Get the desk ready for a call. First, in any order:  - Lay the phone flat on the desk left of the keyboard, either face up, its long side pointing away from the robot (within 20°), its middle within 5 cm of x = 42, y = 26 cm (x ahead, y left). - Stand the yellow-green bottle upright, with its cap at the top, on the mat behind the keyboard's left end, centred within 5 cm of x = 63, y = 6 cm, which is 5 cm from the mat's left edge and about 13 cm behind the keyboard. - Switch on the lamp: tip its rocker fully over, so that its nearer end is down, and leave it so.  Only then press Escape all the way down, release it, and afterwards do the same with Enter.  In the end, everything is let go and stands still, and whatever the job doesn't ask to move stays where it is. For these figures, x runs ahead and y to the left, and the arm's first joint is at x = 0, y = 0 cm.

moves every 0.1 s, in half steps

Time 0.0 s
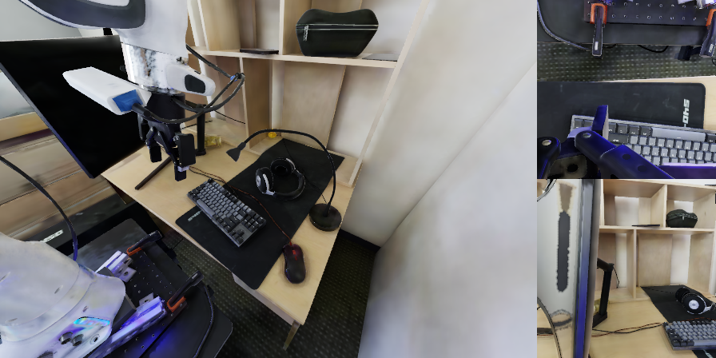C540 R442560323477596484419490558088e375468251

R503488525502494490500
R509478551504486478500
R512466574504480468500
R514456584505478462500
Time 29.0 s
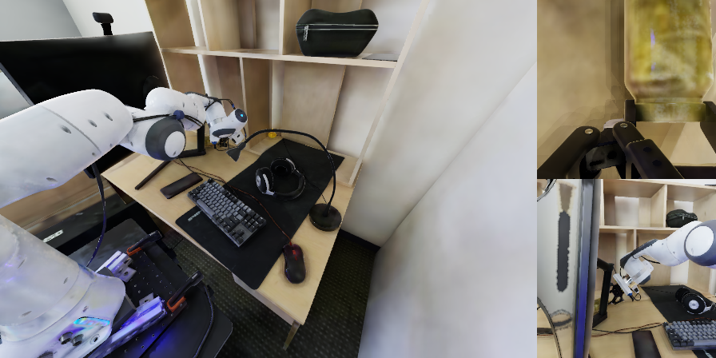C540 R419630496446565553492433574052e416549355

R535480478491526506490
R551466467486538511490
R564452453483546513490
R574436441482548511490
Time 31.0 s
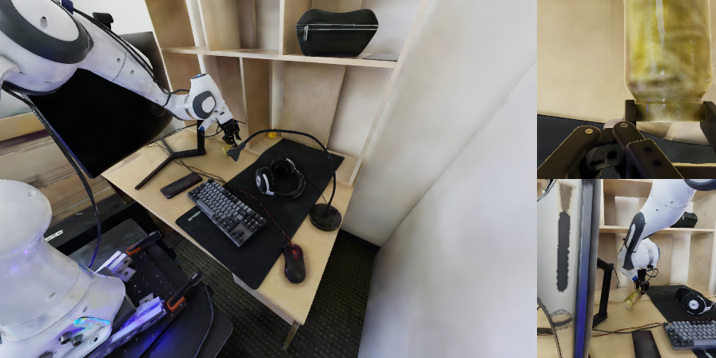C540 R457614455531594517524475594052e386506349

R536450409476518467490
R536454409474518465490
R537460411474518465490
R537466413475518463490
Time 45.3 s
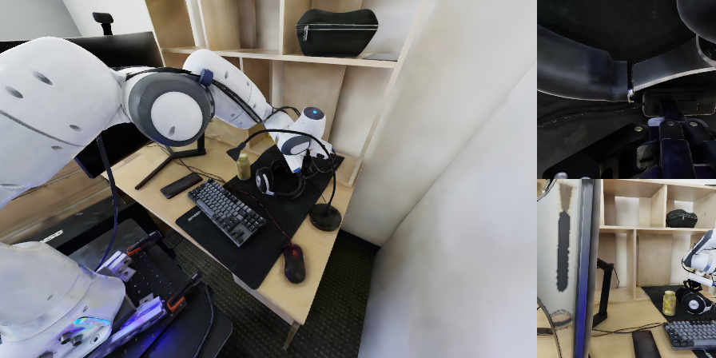C540 R542631417507594534469470590000e450524329

R504436501496506499500
R502416498492516500500
R497408493485528501500
R492412488480536500500
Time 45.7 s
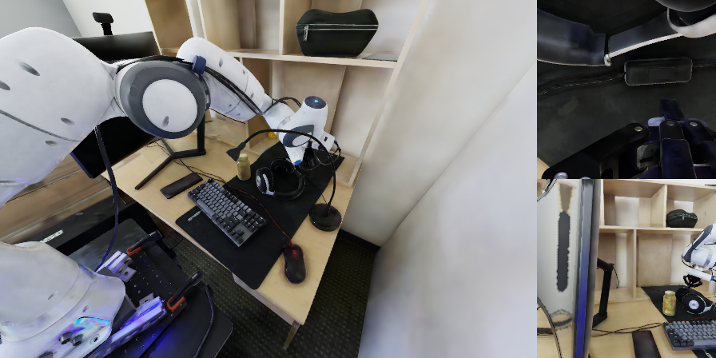C540 R544622419510594533475470592000e448521330

R489420486476538499500
R487446483480530500500
R490468480484520501500
R494484477488512500500
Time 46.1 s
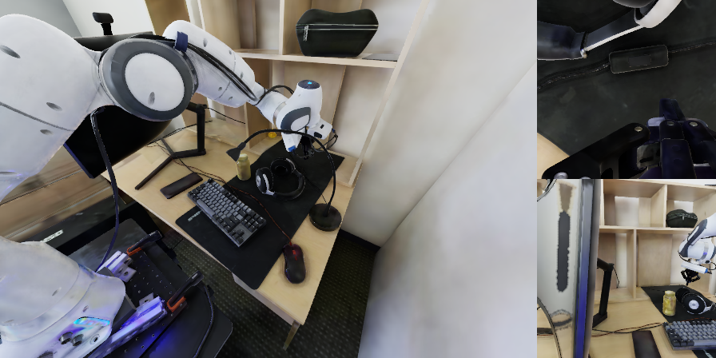C540 R543614420514595526485476596000e444517333

R497492473490508500500
R497492475490508500500
R494492477492508500500
R491492482494506501500
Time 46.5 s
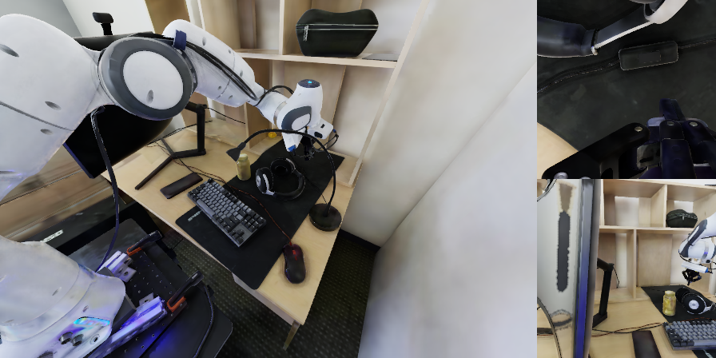C540 R543614418515596524488478597000e444517333

R490492488
R489494492
R493496495
R496498497
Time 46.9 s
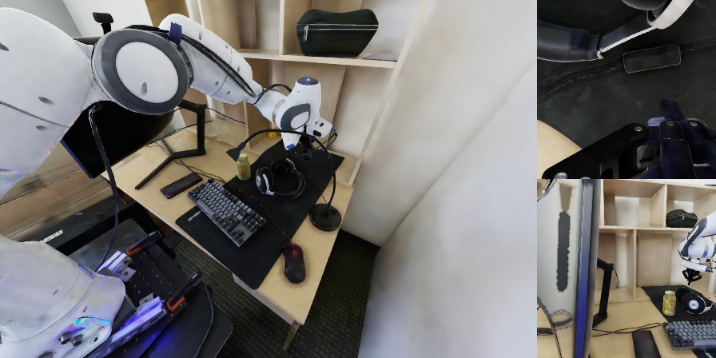C540 R542613417515596522489479597000e442515333

hold
hold
hold
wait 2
R492456500500508500500
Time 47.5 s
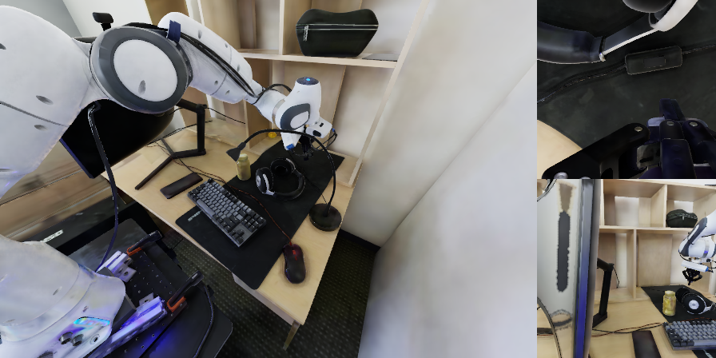C540 R542613417515596522490480597000e442513333

R480412498498516500500
R450406495496522499500
R423418489496522501500
R429454486497516504500
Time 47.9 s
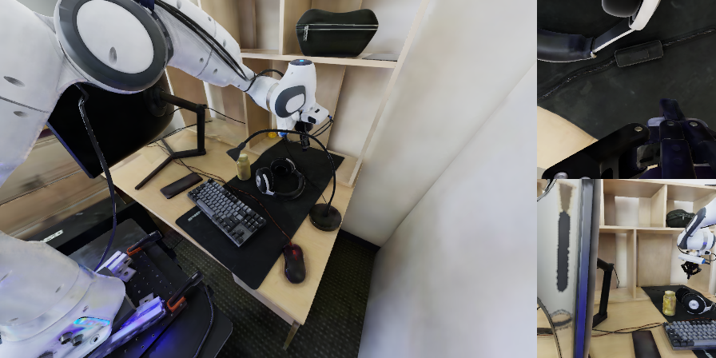C540 R537601418518596519499481598000e436505332

R421482479495516503500
R419498474496516501500
R411502475496518499500
R402498481496518497500
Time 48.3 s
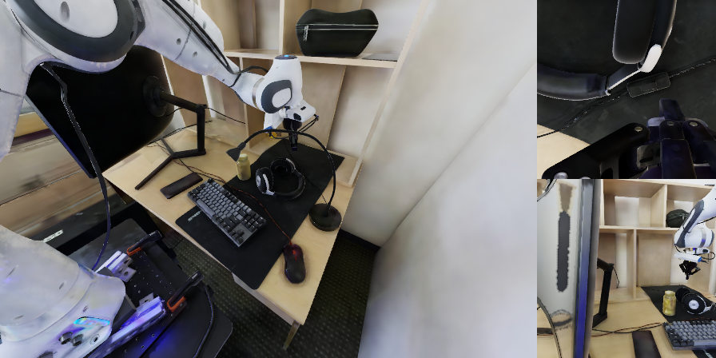C540 R527600415517597515506484598000e429498332

R397492482496518497500
R397490482496518497500
R400488481498518498500
R404488482498518498500
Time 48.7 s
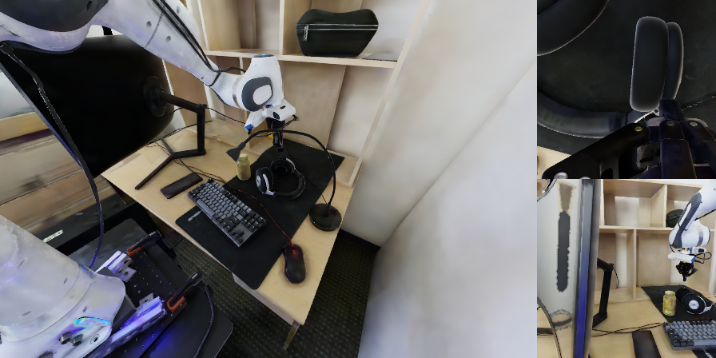C540 R510600413518598509516488598000e419489331

R404488482498518498500
R405488484498518498500
R405488486501518496500
R407488488501518496500
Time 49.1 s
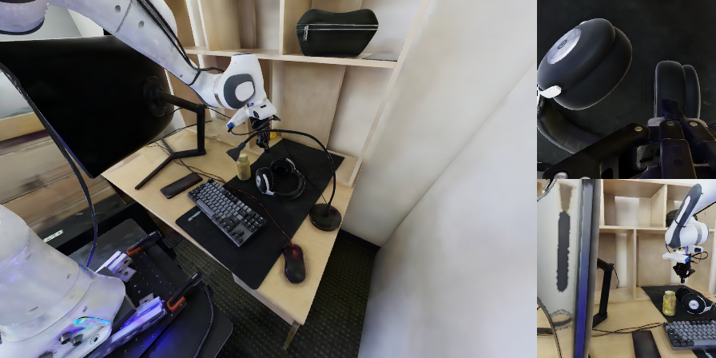C540 R495599410519598504526491596000e410483328

R406488490501518496500
R406486490500518498500
R406486492500518498500
R406486490500516498500
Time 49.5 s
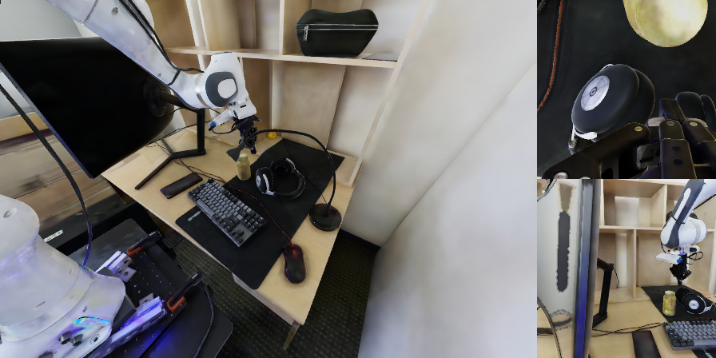C540 R482599408520598500534493594000e404479325

R406488490498518498500
R405492488498518500500
R407500488498518500500
R409508489498518500500
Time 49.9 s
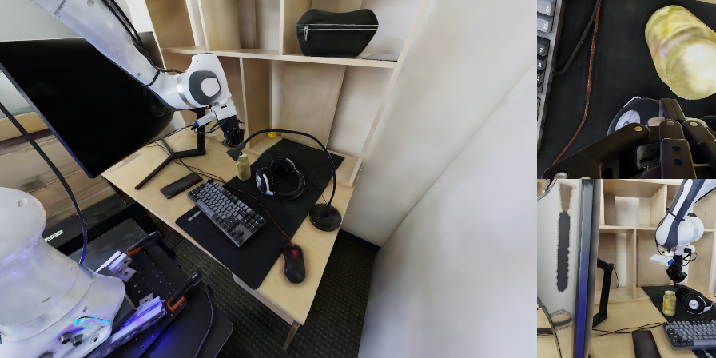C540 R466600406520598496544495590000e398476322

R414518490498518500500
R416526490498520500500
R424536494496518499500
R428542494496518499500
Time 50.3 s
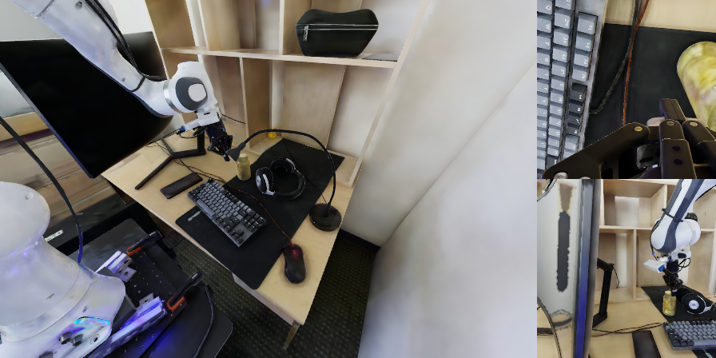C540 R454605403519598492551497586000e395475321

R431548497496518497500
R435554500496518497500
R438556504498516498500
R447554510498514498500
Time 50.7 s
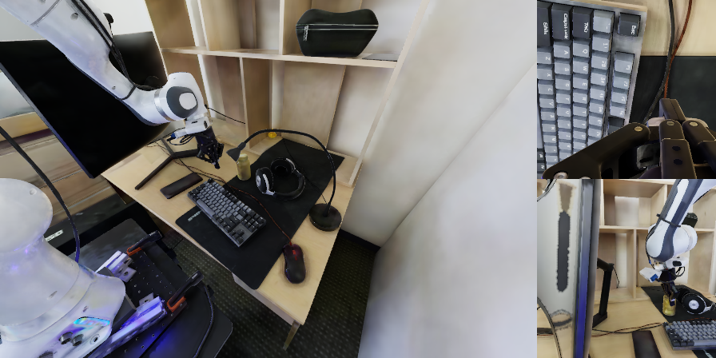C540 R442613398519597486560500580000e391476323

R454548516500512498500
R471534523502510498500
R477528526504508501500
R479524526506508501500
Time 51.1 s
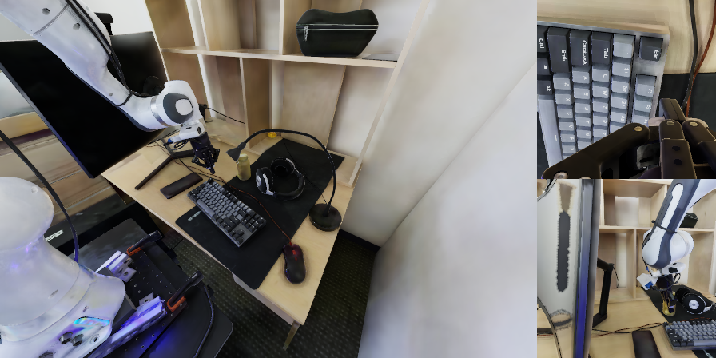C540 R437618397519597483564502577000e388477325

R479524526506506501500
R479524526506506501500
R478524528506504501500
R480522529506504501500
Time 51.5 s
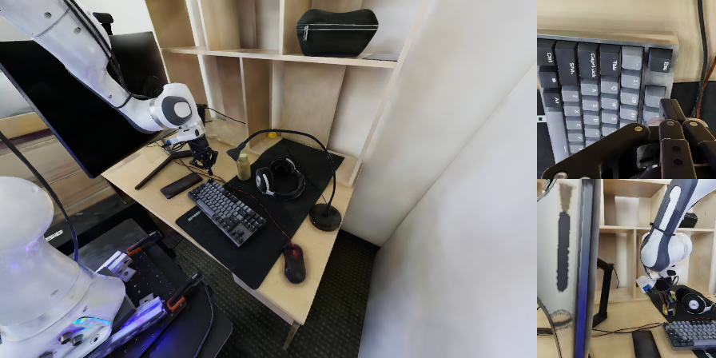C540 R434620396518597482566502575000e388478326

R480522529506504499500
R480522529506504499500
R485520528506504501500
R488516528506502501500
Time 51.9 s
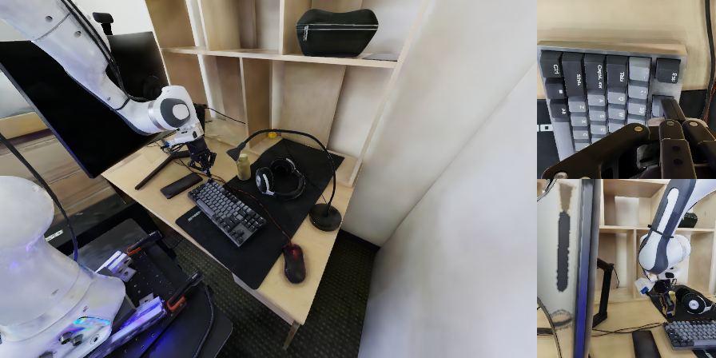C540 R432621396518596481567502574000e387479327

R494512529506500501500
R496510530506500501500
R496508532506500501500
R496508532506500501500
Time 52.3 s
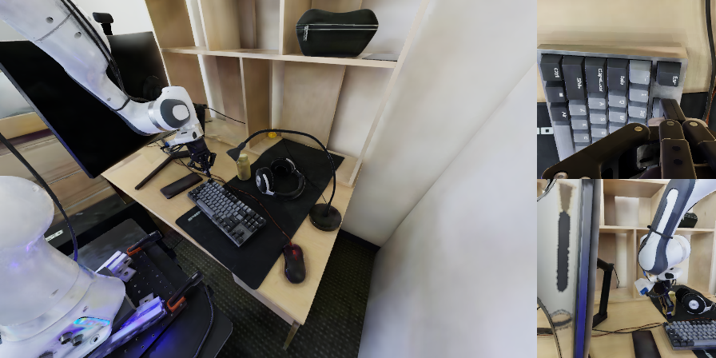C540 R432622397518597482567502574000e387479327

R497508528
R500506522
R503504515
R504502509
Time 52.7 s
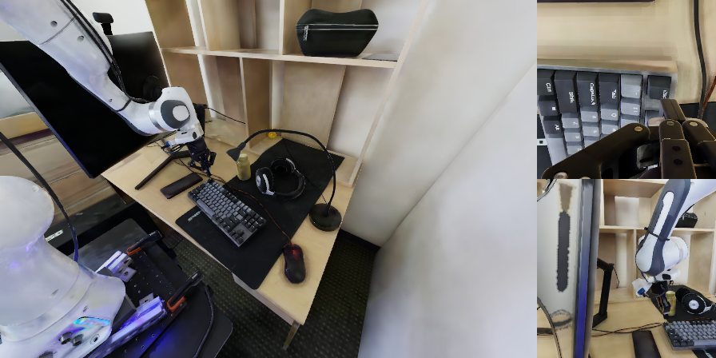C540 R431623400518597483567500574000e386480329

R506500503
hold
hold
hold
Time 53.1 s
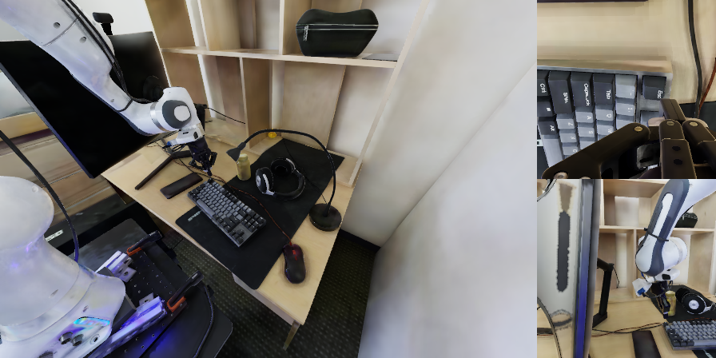C540 R432623400518597483568500574000e386481329

R498498498
R496498497
R496498497
R498498498
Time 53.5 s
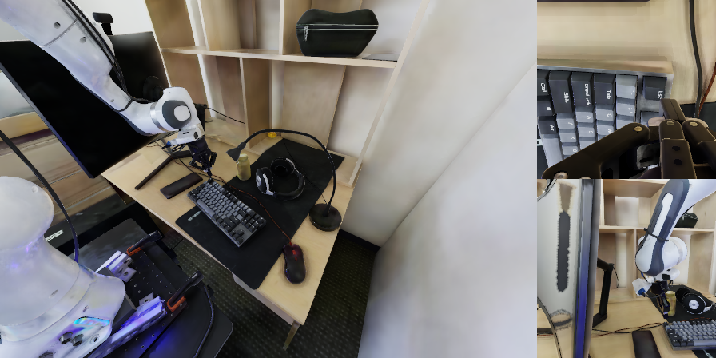C540 R432623400518597483567501574000e386481329

R498498498
R498498498
R498498498
R498498498
R498498498
R498498498
R498498498
R498498498
R498502498
R496508497
R496512497
R496518497500498500500
R498522498
R500526500
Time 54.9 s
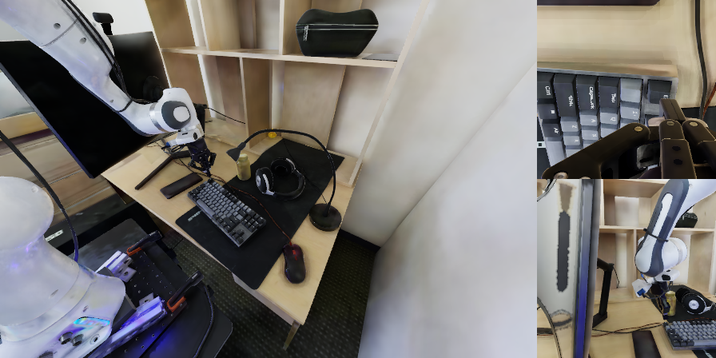C540 R430624400517597483567501574000e386481329

R504530501
R506534501
R506536501
R506536503
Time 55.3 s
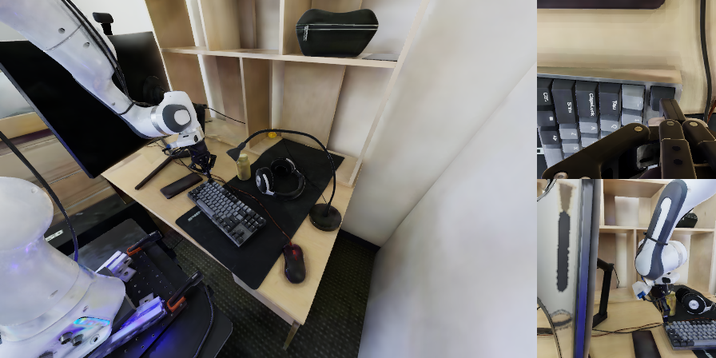C540 R430627399517597483567502574000e386482331

R506530503
R505528505
R505530505
R505528505
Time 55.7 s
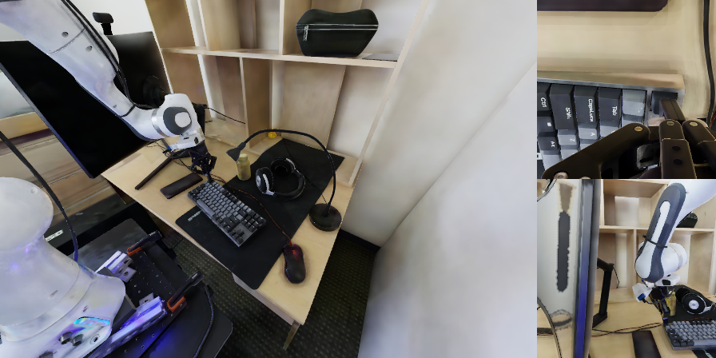C540 R430628399517597483567501574000e386483332

R505534505
R500500500500500500500
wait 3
R504462491
R507424483
R518428457500500500514
R528444430498500498511
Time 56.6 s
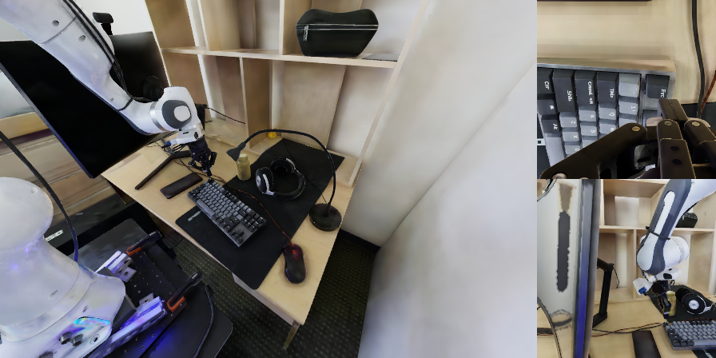C540 R432622399516597484567501574008e388479327

R532472406498500498517
R532492396496498497508
R531502400498498498515
R532504406501496496508
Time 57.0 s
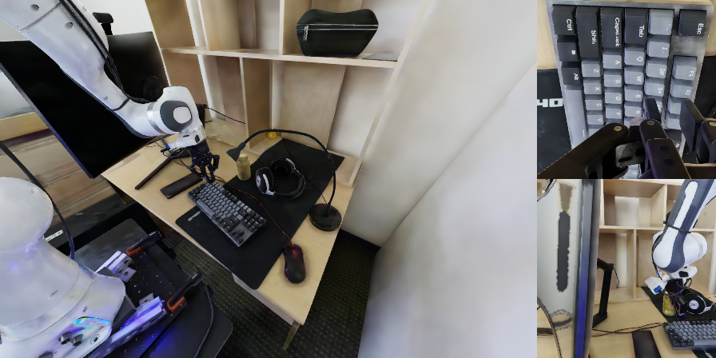C540 R438620385516597482568503573026e391474320

R531502410503496496515
R533500411504496499508
R531500412504498499515
R533498413504498499508
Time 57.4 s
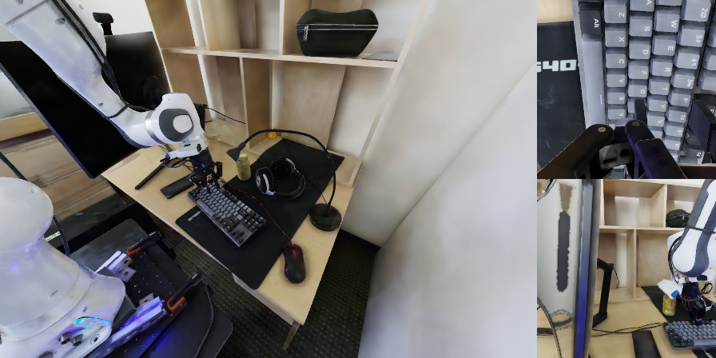C540 R443622372517597482567502574042e393472315

R533498413504498499515
R533498413504498499509
R533500415504498499515
R530500416504500501508
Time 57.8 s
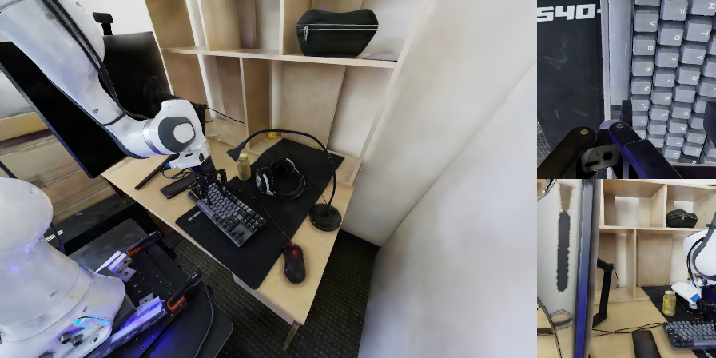C540 R448623361518597481567502575056e396470311

R530502418504500501516
R532504419506500499510
R534506427506500499508
R530508437
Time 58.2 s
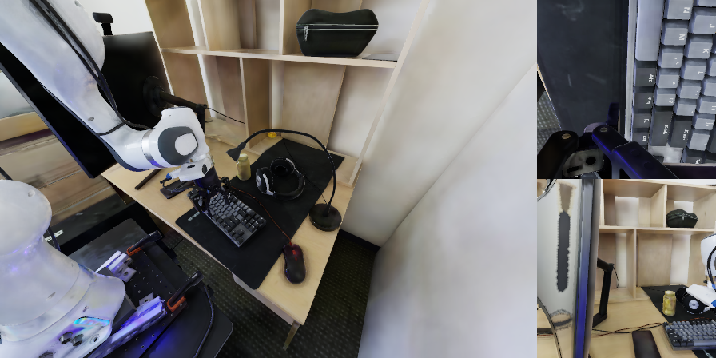C540 R454624347518597482567502574073e400468306

R526508448
R516506468
R515506474
R516506479
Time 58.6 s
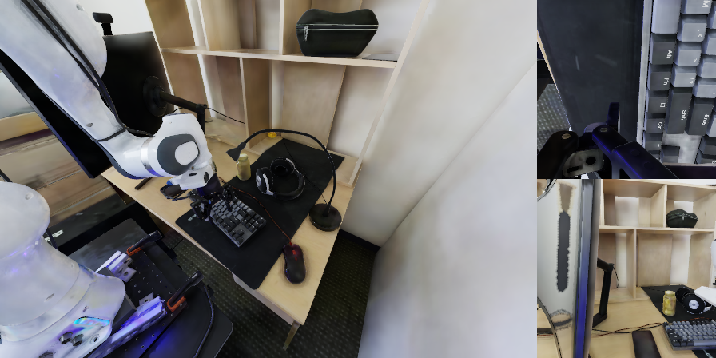C540 R456626342517597483568501574073e402468305

R521506477
R523506478
R523508478
R522508480
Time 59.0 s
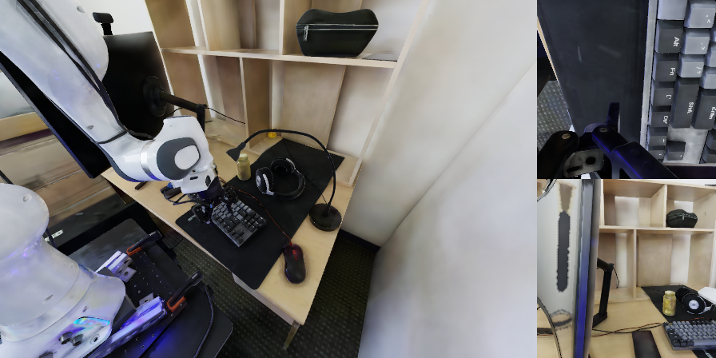C540 R458626340516597484568501573073e403468305

R523510478
R522510480
R519508483
R516506489
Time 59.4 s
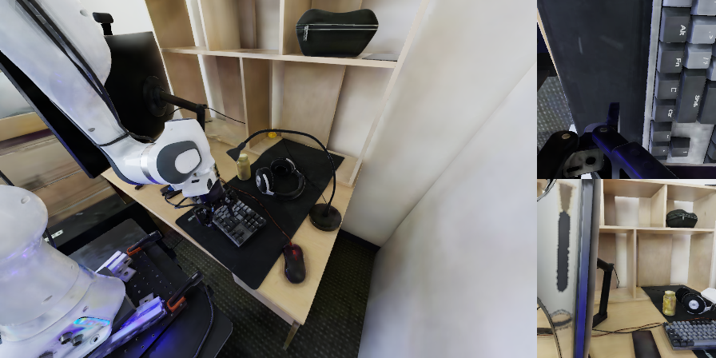C540 R459627338516597484568501574073e403468305

R514504492
R513504494
R513504494
R511502494
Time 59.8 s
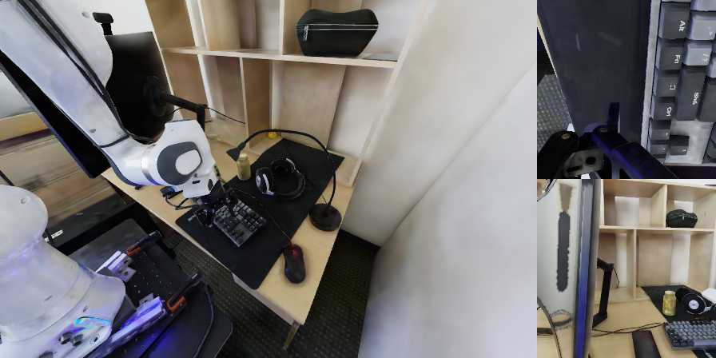C540 R460627337517597484567500574073e403469306

R507502495
hold
hold
hold
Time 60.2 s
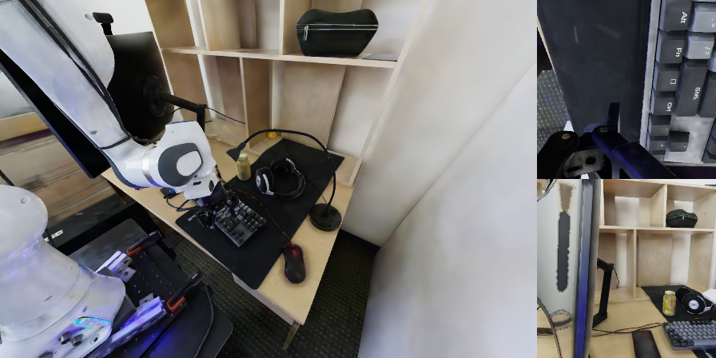C540 R461628337518597484567500574073e403469307

hold
R495504503
R495508503500502500500
R495512503
R495514503
R493516505
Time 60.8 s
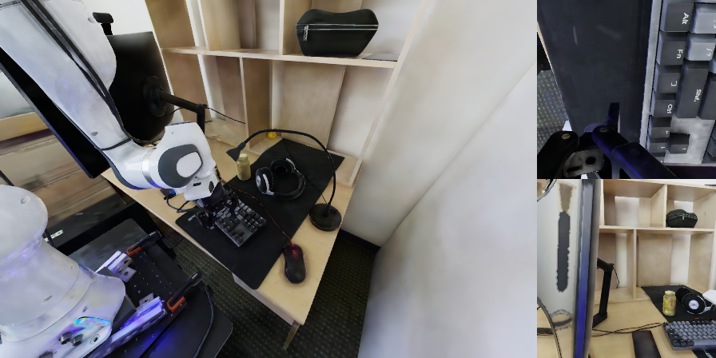C540 R461628337519597484566500575073e403469308

R493516505
R495516503
R498516502
R500516502
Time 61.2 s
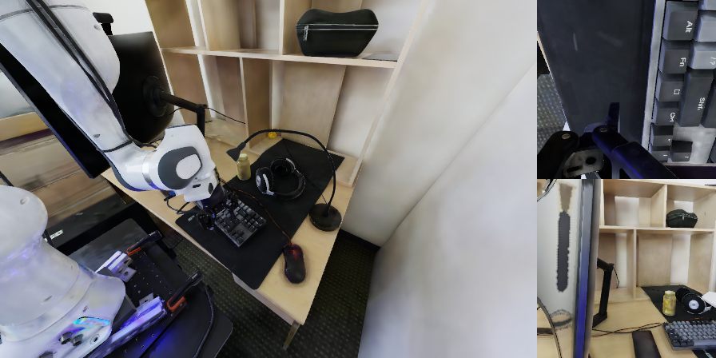C540 R460630337519597484567500574073e403470311

R500516502
R499516504
R499516504
R501518504
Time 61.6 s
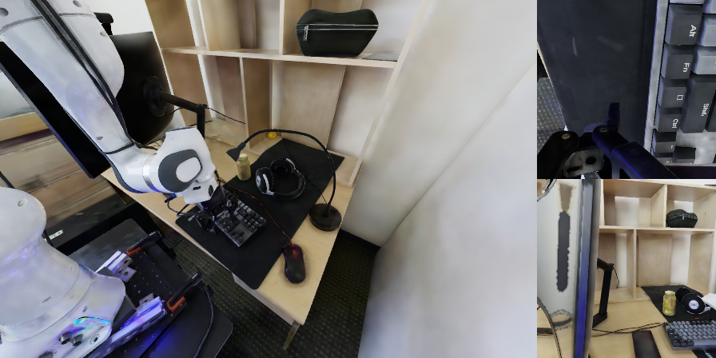C540 R460632337519597484567499574073e403471313

R501518504
R500500500
R500500500500500500500
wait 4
R497468504
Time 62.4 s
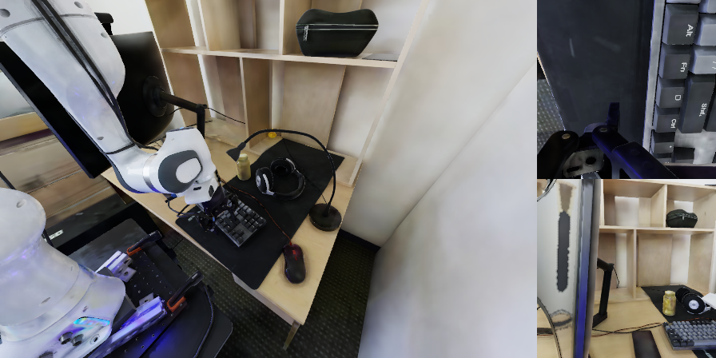C540 R460632337519597485568499574073e403472313

R497436506
R489416526500500502508
R476404550503504505508
R470402570505506505514
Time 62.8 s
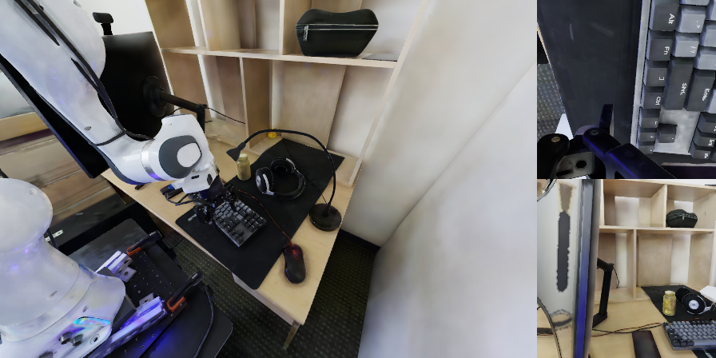C540 R461623340521596483565499576082e402467302

R471402576505508505508
R480426553504508503506
R488450532502506502500
R493470513
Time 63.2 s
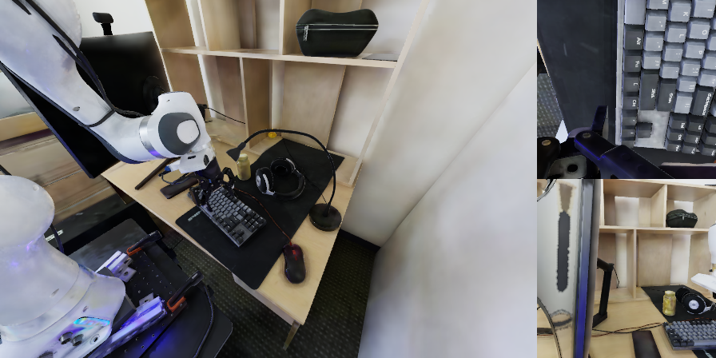C540 R458614348519597485566499575089e404465291

R495480505
R497484504
R497484506
R499486506
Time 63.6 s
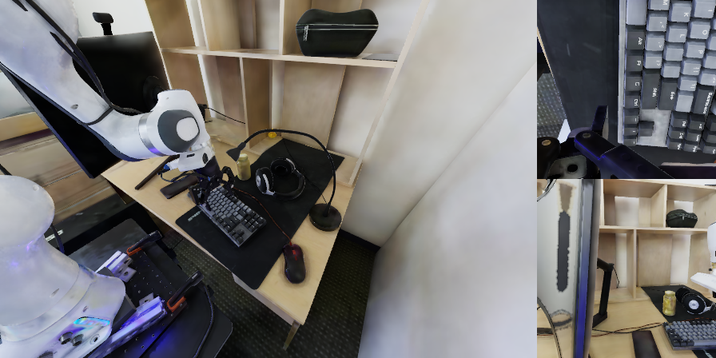C540 R458613348518597484567500575089e405464289

R501490504
R502494502
hold
hold
